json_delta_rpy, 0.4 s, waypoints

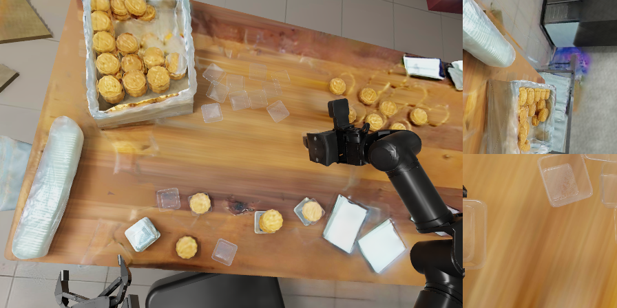R 544 -477 69, 36 -4 -93, -12 -99 0, 59. L 463 227 232, 96 -15 -25, -15 -99 2, 105. Camera 481 37 948, 12 -25 -96, -37 -91 19

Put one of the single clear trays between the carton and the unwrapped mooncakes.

{"right": {"position": {"x": -2.7, "y": -16.2, "z": -2.3}, "rotation": {"roll": 0.0, "pitch": -0.1, "yaw": -3.0}, "grip": 0.55}}
